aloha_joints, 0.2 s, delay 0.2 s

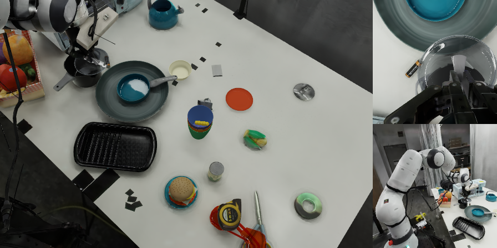R joints 0 41 10 -94 -11 136 -65, 680 100 143, 1 -3 -100, -99 16 -2, 12. Camera 192 -431 929, 43 17 -88, 39 -92 1
[0.000, 0.715, 0.172, -1.645, -0.193, 2.373, -1.134, 0.13]

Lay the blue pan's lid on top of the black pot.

[0.045, 0.765, 0.179, -1.564, -0.174, 2.338, -1.066, 0.00]
